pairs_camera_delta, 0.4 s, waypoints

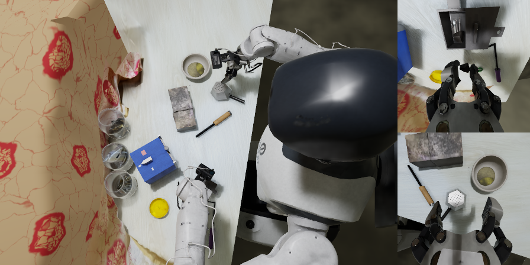R 94 -264 1181, -57 30 76, -15 -95 27, 100. L -16 267 1106, 0 28 96, 85 50 -15, 22. Camera 1206, 0 -27 -96

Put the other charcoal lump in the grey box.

R: grip=+1 | L: position x=+16 y=-49 z=+11 rotation rx=+0.3 ry=+0.0 rz=+0.4 grip=-22
